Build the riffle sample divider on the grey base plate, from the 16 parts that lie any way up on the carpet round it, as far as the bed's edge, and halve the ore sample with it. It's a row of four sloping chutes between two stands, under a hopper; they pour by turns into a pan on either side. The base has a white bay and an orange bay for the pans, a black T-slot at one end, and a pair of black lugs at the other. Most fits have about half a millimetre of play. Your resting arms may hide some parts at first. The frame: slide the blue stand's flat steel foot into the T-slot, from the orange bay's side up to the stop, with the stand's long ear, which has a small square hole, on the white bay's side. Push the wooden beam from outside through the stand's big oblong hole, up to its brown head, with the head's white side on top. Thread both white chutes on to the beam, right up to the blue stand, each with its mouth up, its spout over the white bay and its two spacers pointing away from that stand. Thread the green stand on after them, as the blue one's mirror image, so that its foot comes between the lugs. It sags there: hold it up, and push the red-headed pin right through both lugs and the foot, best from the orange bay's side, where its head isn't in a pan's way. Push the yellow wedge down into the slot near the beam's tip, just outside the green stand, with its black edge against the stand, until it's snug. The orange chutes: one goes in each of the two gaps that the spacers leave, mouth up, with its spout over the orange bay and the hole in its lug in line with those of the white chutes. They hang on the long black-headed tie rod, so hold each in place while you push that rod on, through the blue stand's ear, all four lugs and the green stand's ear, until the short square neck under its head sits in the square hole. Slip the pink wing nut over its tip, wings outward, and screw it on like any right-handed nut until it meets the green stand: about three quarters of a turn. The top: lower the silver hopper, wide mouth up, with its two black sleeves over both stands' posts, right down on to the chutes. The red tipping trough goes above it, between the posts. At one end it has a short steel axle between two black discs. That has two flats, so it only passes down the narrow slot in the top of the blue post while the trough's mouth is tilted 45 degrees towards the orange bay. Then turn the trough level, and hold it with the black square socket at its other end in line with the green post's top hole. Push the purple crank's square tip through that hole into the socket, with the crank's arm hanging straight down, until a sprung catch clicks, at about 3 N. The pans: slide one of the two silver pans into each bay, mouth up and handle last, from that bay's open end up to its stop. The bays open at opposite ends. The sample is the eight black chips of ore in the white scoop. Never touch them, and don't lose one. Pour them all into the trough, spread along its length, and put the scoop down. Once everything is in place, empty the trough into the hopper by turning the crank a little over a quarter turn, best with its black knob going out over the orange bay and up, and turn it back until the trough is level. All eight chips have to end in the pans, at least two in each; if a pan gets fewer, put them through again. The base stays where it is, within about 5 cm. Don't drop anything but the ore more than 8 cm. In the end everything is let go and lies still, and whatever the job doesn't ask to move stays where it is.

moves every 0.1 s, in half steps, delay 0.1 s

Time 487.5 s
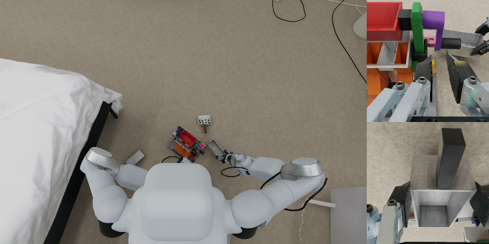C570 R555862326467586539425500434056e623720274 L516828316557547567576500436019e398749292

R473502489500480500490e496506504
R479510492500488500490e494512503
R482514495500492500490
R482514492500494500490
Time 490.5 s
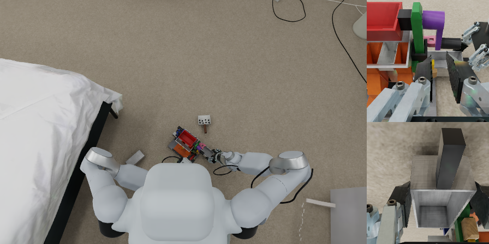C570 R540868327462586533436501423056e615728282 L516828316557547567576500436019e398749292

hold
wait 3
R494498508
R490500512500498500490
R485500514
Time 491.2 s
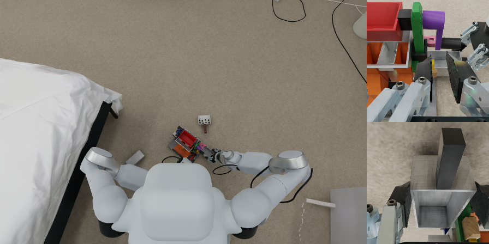C570 R539868328462587532436501423056e614728283 L516828316557547567576500436019e398749292

R484500512
R484500512
R484500512
R490500510
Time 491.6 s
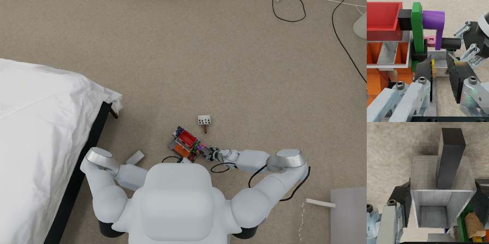C570 R536868331462587532436501423056e613729284 L516828316557547567576500436019e398749292

R491500508
R490500510
R491500508
R491500508
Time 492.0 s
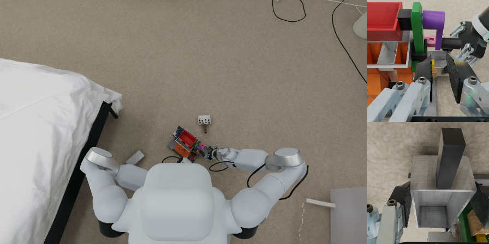C570 R534868332462586532436501423056e612730285 L516828316557547567576500436019e398749292

R490500510
R490500510
R496500504
hold
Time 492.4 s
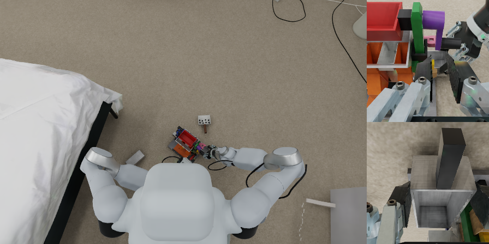C570 R533868333462586532436501423056e611730286 L516828316557547567576500436019e398749292

hold
hold
R500500500500500500526
R500500500500500500526
R500500500500500500521
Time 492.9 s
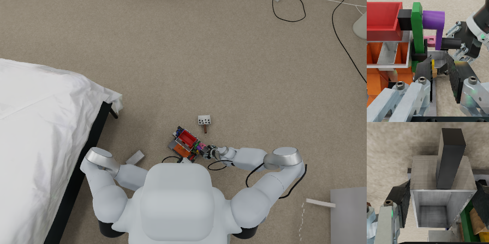C570 R533868333462586532436501423075e611730286 L516828316557547567576500436019e398749292

R500500500500500500506
hold
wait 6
R509480492
R517460486
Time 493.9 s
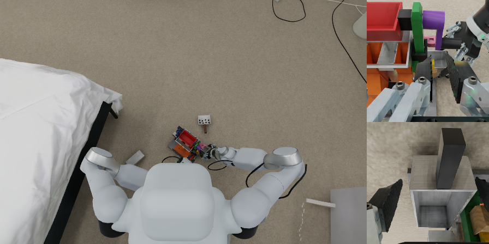C570 R533867333462586532436501423081e612729285 L516828316557547567576500436019e398749292

R535460470504500502460
R539472460507500504460
R539488457503500503460
R536502466504500502460
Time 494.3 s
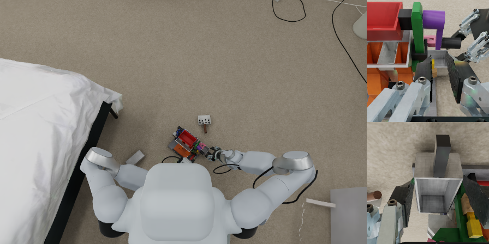C570 R541861327460585535436502423056e618724280 L516828316557547567576500436019e398749292

R525508474506498503460
R523514475504500502460
R519512479503500503490
R519512479
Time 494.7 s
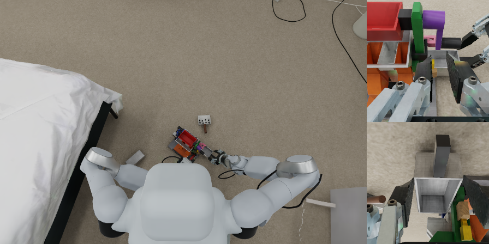C570 R544861325458582539437504423056e620723276 L516828316557547567576500436019e398749292

R519512479500500500490
R517512481501498499490
R517512481501498499490
R519512479500500500490
